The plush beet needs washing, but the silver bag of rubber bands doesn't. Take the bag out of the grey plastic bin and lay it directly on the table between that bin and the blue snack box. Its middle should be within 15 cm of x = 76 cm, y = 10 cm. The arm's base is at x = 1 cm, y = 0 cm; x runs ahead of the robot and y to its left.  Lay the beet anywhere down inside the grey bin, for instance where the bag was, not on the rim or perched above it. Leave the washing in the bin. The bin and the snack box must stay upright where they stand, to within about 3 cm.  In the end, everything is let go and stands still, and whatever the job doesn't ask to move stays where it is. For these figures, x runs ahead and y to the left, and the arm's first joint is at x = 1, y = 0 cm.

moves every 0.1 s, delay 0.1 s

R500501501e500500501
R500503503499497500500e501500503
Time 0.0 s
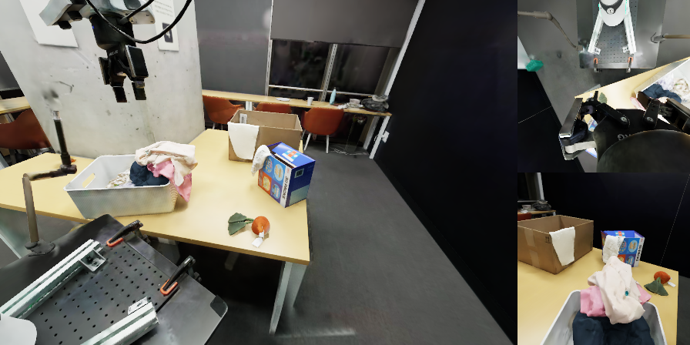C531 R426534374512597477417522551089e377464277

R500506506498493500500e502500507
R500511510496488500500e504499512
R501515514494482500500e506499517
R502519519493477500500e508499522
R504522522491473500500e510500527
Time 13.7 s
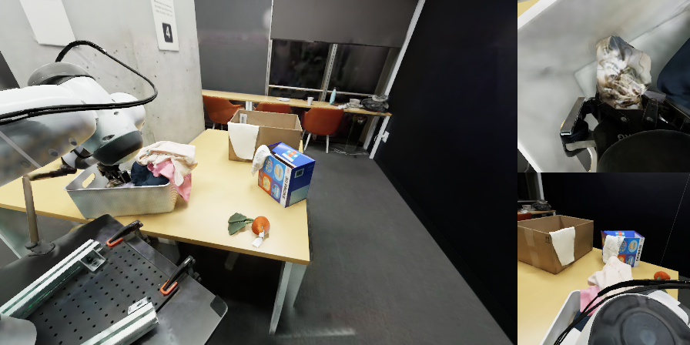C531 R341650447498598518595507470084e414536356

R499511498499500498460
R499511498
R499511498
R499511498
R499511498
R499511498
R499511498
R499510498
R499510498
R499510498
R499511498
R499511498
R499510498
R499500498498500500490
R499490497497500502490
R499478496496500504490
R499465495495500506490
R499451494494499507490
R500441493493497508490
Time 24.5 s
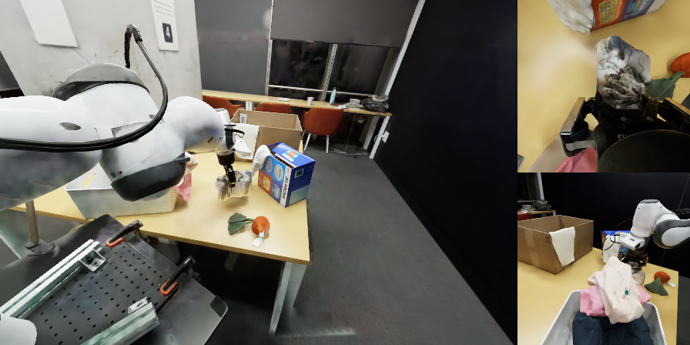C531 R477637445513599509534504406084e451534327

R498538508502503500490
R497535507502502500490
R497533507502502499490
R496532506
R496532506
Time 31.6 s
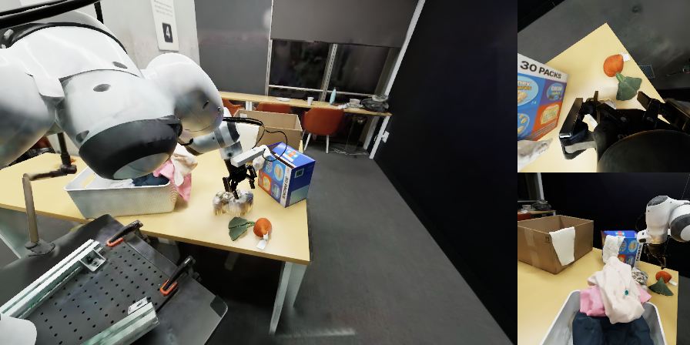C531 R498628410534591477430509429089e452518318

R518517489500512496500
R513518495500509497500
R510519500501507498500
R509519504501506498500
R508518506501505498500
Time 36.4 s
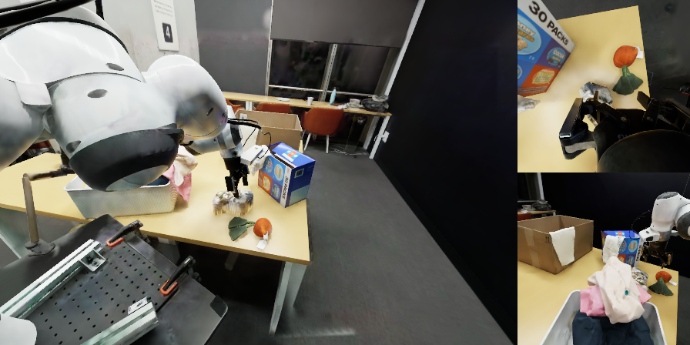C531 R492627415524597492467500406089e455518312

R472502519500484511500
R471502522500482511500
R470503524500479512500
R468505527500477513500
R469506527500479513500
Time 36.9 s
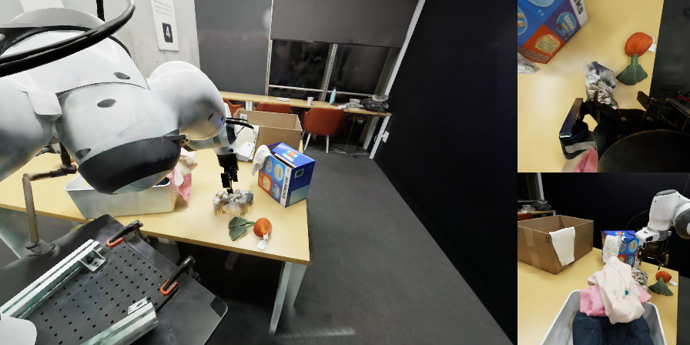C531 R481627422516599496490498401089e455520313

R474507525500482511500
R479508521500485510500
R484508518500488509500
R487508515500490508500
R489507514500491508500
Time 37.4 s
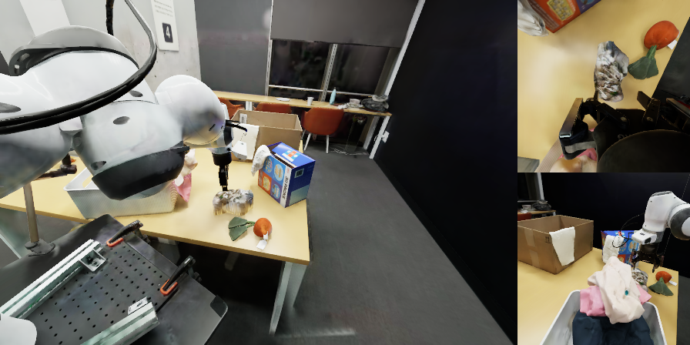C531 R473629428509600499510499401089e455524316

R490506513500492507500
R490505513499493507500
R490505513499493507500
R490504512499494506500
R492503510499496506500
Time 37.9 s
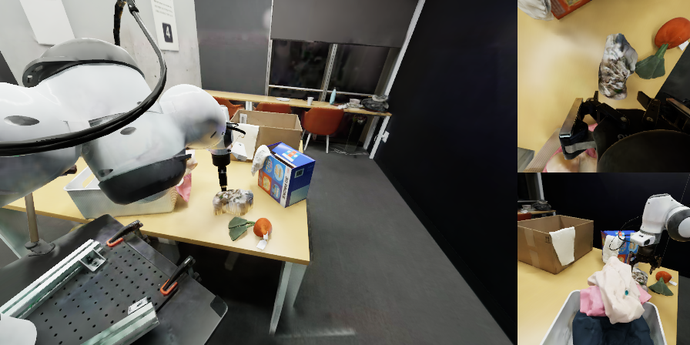C531 R470632430505600501519500402089e455527317

R494502507499497505500
R496501506499498504500
R498500505499498504500
R498500505499499504500
R498500505499499504500
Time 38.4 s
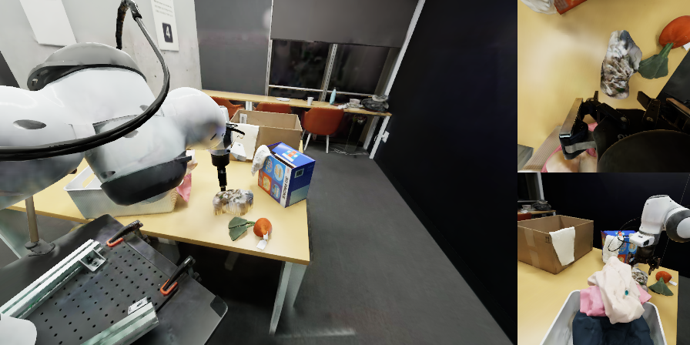C531 R469632431503600501521500402089e455528318

R498500504499499503500
R498500503
hold
hold
hold
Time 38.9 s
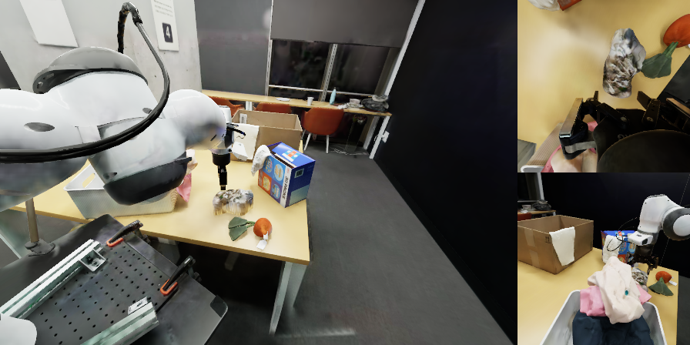C531 R468632433500600501522501402089e455529319

R501500498
R501500498
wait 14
R500503499
R502505499500498500500
R503507499
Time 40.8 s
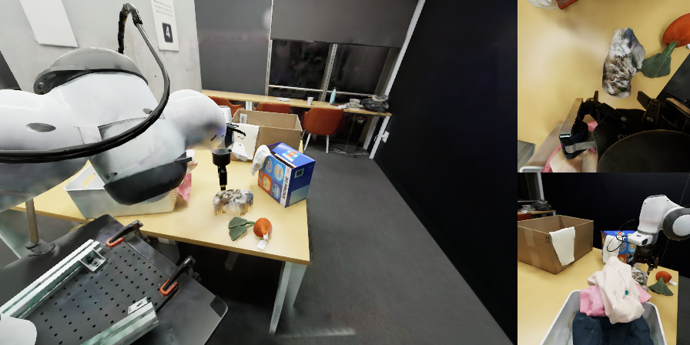C531 R468632432500600500522500402089e455529319

R503509500500497500500
R503511501500497500500
R503511502501497500500
R504511503501497500500
R505512505501497500500
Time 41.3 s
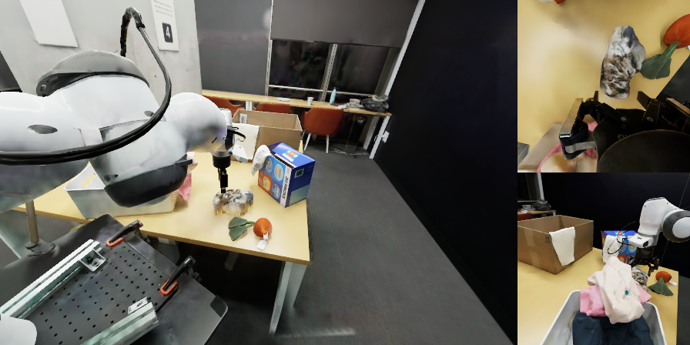C531 R469635431500600499525499403089e455530319

R506511506502497499500
R507512507502497499500
R507512508502497499500
R507512509503498499500
R507513510503498498500
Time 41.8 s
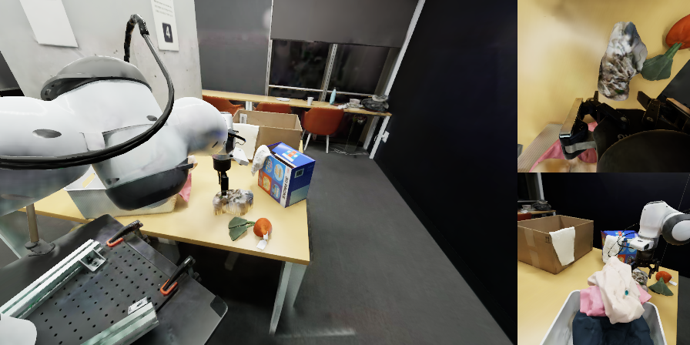C531 R469638429498600497528498404089e455531319

R507514510503499498500
R506513510503499498500
R506514511503499498500
R506514511502499498500
R506513511502499497500
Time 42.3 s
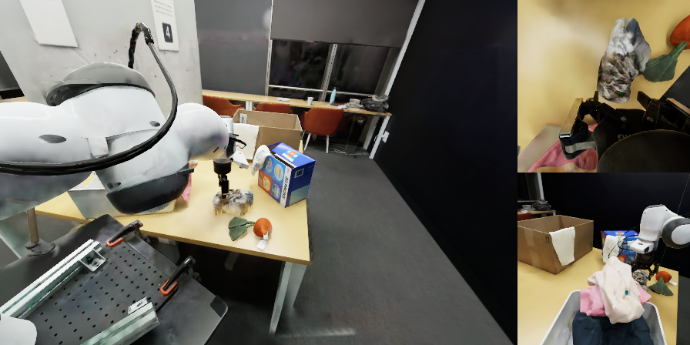C531 R469641429498600498529499404089e456533319

R506514512502499497500
R506514513503499497500
R506513513503499497500
R506514513503500497500
R506514512502500497500
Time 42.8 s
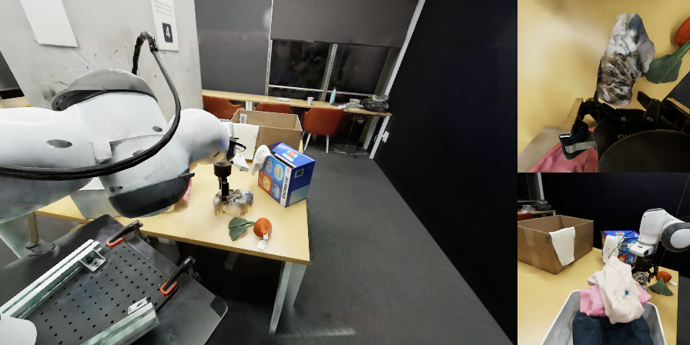C531 R469644429498600498529499404089e456535320

R506514512502500497500
R506514512502499497500
R506514513502499497500
R506514513502499497500
R506516512502499497500
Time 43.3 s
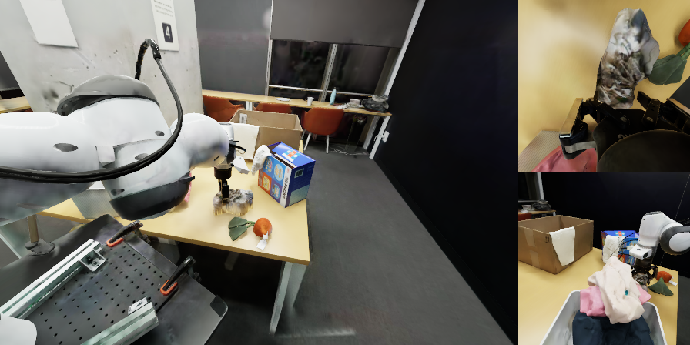C531 R469647429498600498529499404089e455537320

R506517511502499497500
R506518510502500497500
R506516509502500497500
R506513509502500497500
R506509510502500497500
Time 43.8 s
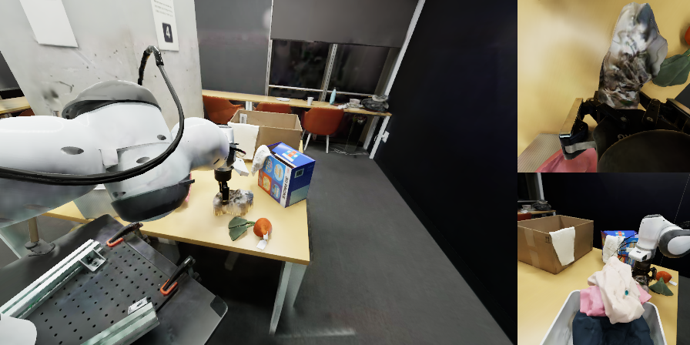C531 R469650429498600498529499404089e455538321

R506506510502499497500
R506505510502499497500
R504505509
R502504507
R501502505
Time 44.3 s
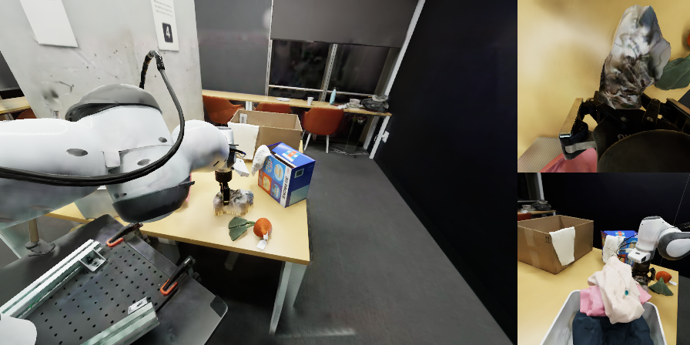C531 R470652431500600499530500404089e455540322

R501501503
hold
hold
hold
hold
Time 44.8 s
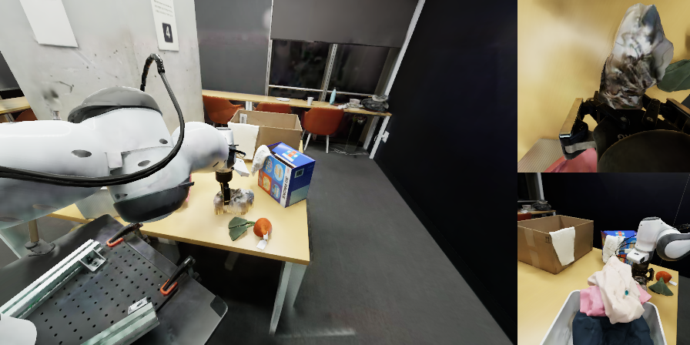C531 R471653432500600500530500404089e454541323

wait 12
R500499499500500500460
R500499499500500500460
R500499499500500500460
R499501497499500500460
R499501498499500500460
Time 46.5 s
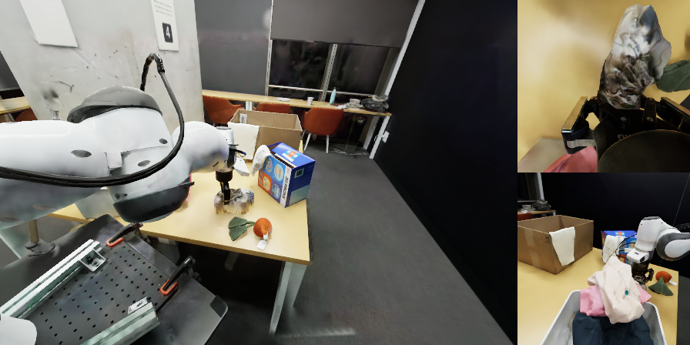C531 R471652432500600501530500404078e454541323

R499501498499500500460
R499501498
R499501498
R499501498
R499501498
R499495498
R499489499
R499481502
R499474506
R500473515
R501474524
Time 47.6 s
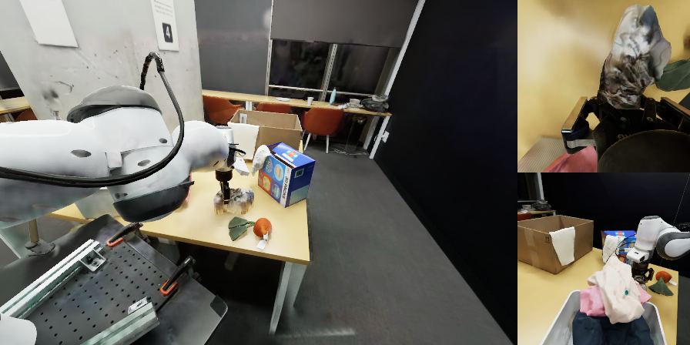C531 R470651433500600500530500405078e454540323

R503481530
R502488533
R501493529
R501502523
R501508517
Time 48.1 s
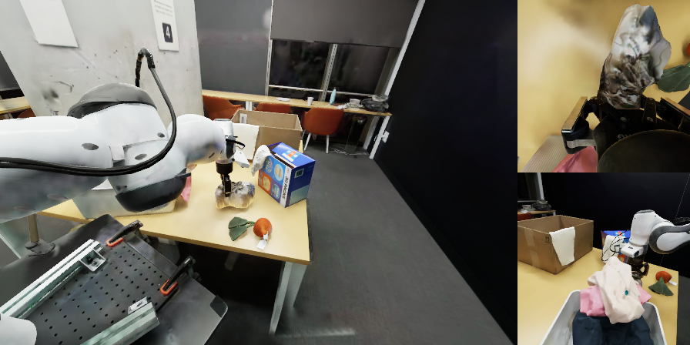C531 R471646440502600500531499405078e451541328

R502510512500502503490
R502509510500502503490
R501508510501502502490
R501506510
R500505511
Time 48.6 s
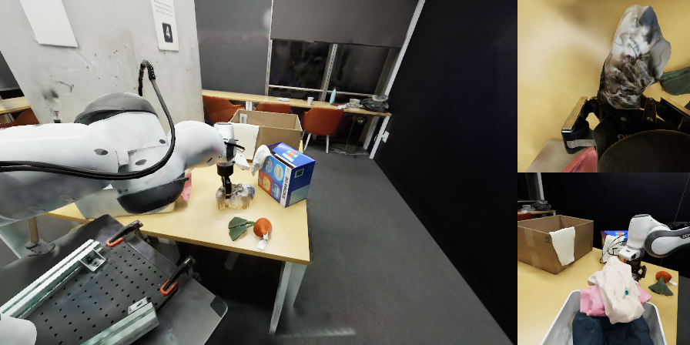C531 R471651441502600499530498405078e449544331

R501504512e490503511
R501502511e490502511
R501502510
R500502509
R500502508
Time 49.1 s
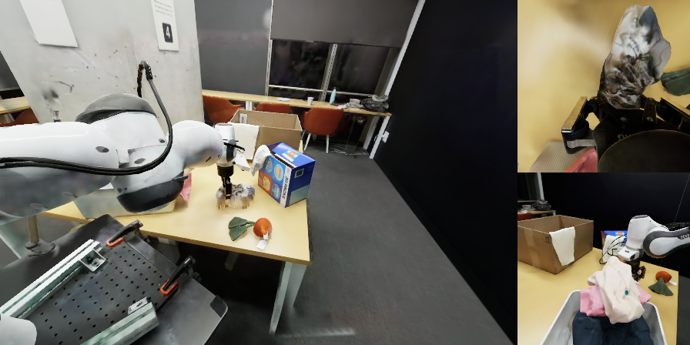C531 R471652442501600499530499405078e448545333

R500502508
R500502506
R500502505
R500502504
R500502503
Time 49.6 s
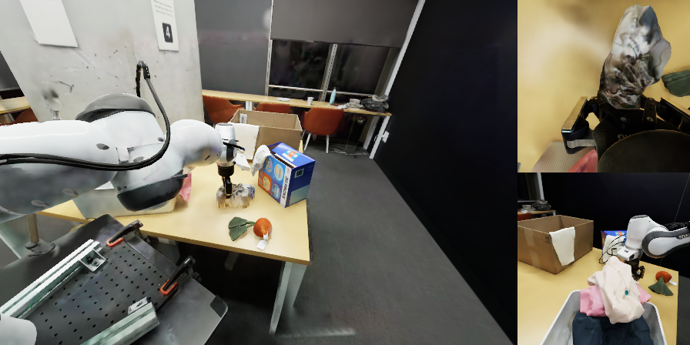C531 R471652443501600500529499404078e447545334

R499502503
R499502502
R499502502
R499502501
R499502501
R499502501500500501514
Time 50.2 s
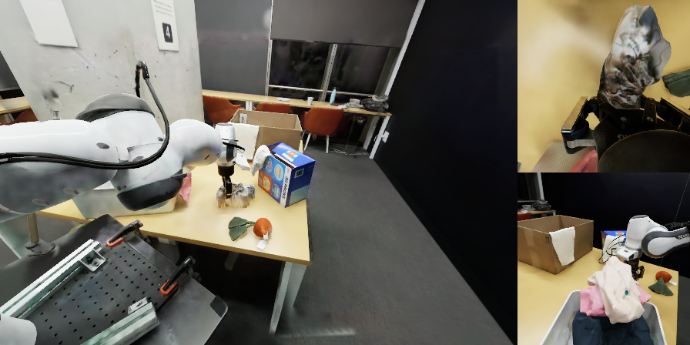C531 R472652444501600500529500404078e446545334

R499502501500500501511
R499502501500500501511
R499500502500500501505
R499498503
R500498502
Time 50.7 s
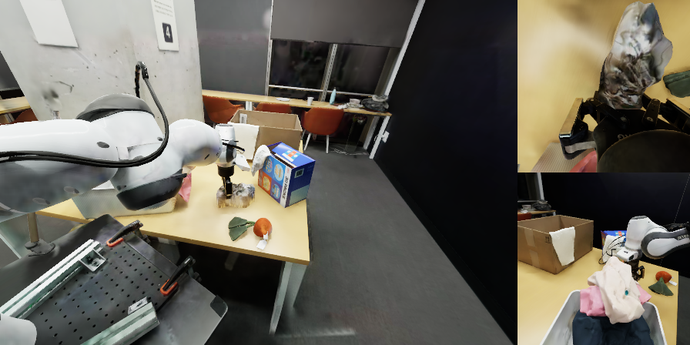C531 R471653444501600500530499404089e446545334

hold
hold
hold
hold
hold
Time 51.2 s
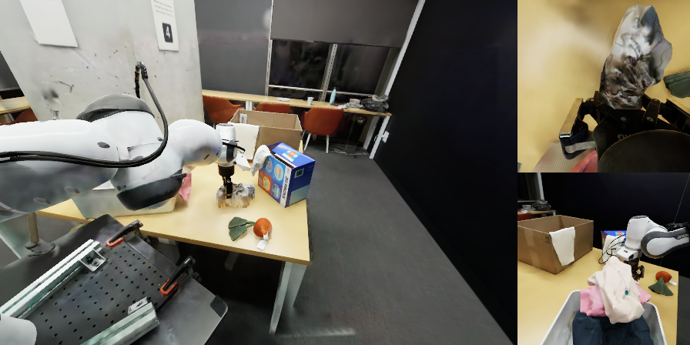C531 R472652444501600500529500404089e446545334

R498493499
R498486498
R499477498
R501470496
R503464494
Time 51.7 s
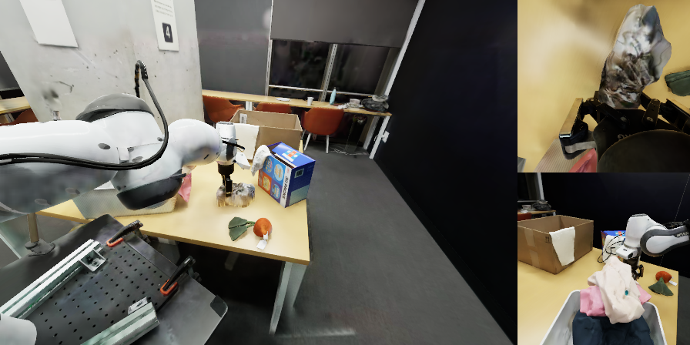C531 R471650445499600501529501404089e446545335

R504460491
R503469490
R501479487
R500489486
R499495486
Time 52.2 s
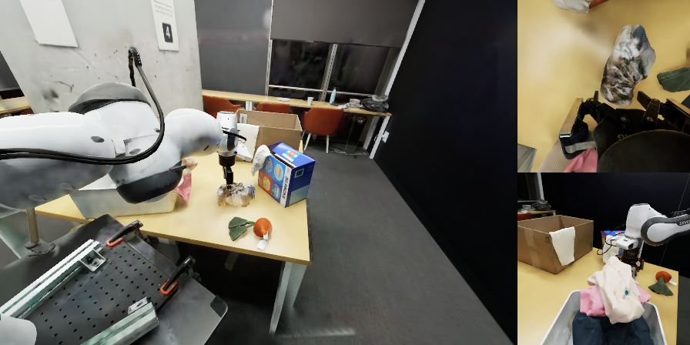C531 R472641447499600502529502404089e446541334

R499496486
R500495487
R500495488
R498496491
R497498494
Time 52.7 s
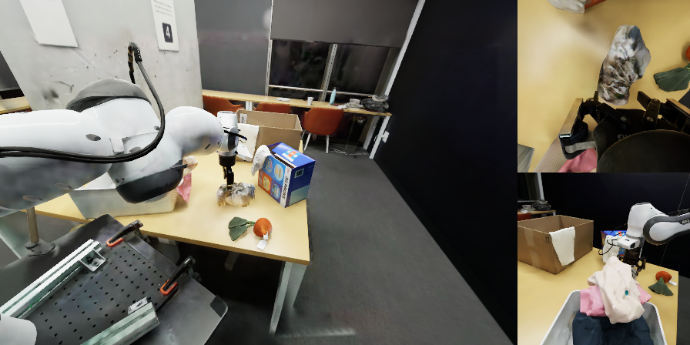C531 R472640445499600501530501404089e447539332

R496500498
R497501500
R499502502
R501501503
R501501503
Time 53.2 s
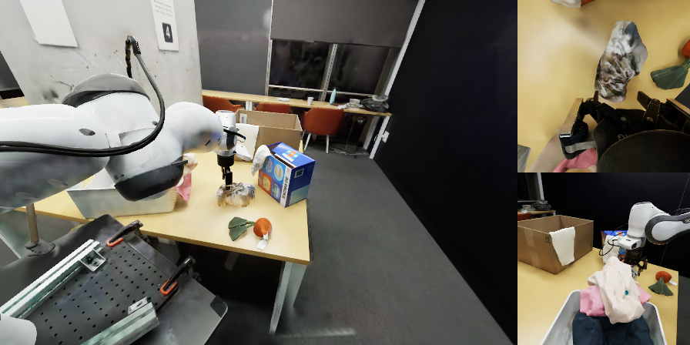C531 R471639443500600499530499405089e448537331

R501500504
R501500504
R501500504
R501500504
R501500504
R501500503
R501501502
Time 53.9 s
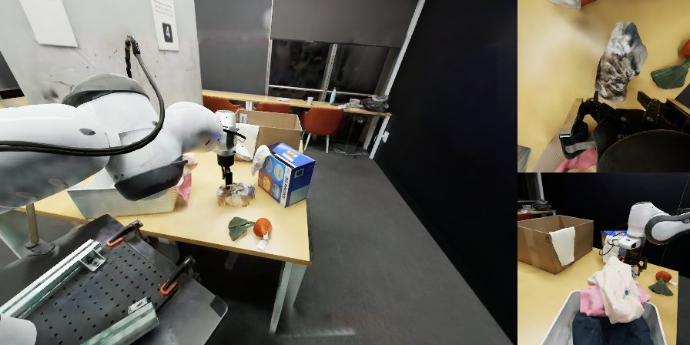C531 R471639443500600499529499404089e448537331

R501502501
R501502501
hold
hold
hold
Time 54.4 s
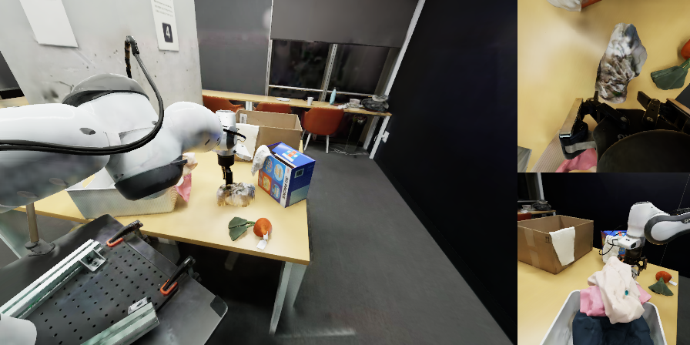C531 R472639443500600499529499404089e448537332

hold
R506482491501507497500
R513463482501514494500
R519461474500519491500
R521464466500521488500
R523477458499522487500
R526490452498523486500
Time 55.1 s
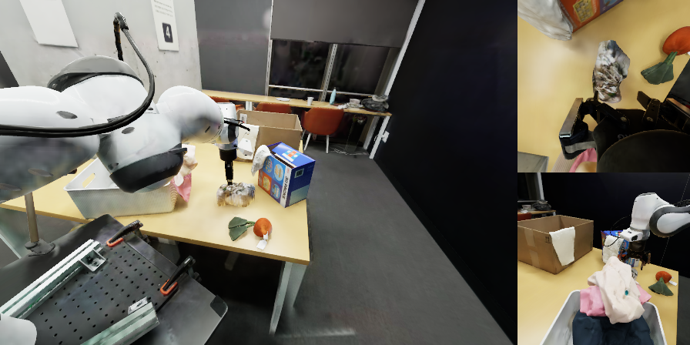C531 R477630440506600500509499400089e449530328

R529498449498523485500
R531500449499523485500
R521498461500516488500
R521496462500515488500
R522495460500517488500
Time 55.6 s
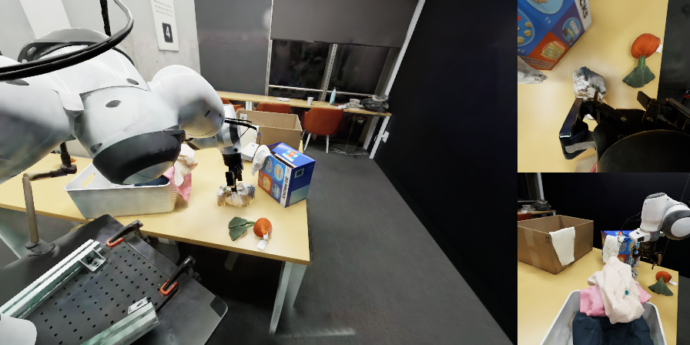C531 R487630426518598494480497402089e451522322

R517494468500513489500
R520495465500514489500
R522495462500516488500
R517496468500512490500
R517497468500514489500
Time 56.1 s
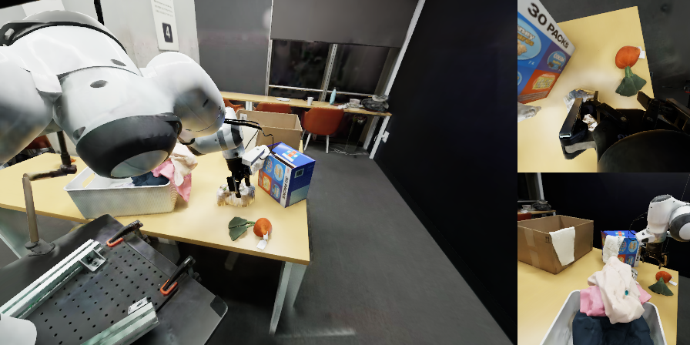C531 R495630416526596488459500409089e451517318

R517499469500517488500
R521505466499519487500
R523510464499518487500
R517508471498512489500
R513511477498509491500
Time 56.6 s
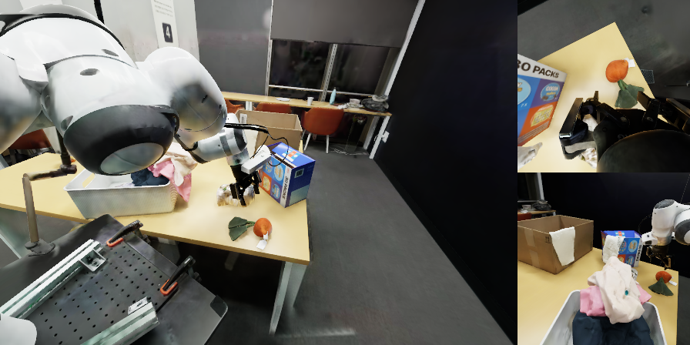C531 R504632406533593481439505421089e451516317

R509512483498506492500
R508514487498505493500
R507515489499503494500
R506515492499503495500
R505515494500502496500
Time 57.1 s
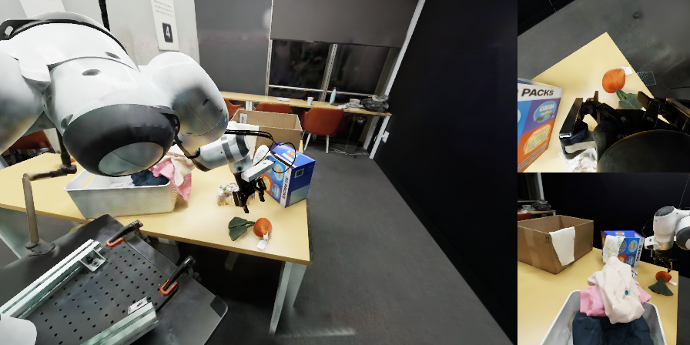C531 R508636400536590476432508427089e452516317

R504514496500501497500
R504514498500501497500
R504514500500501497500
R504514500500501497500
R503512501
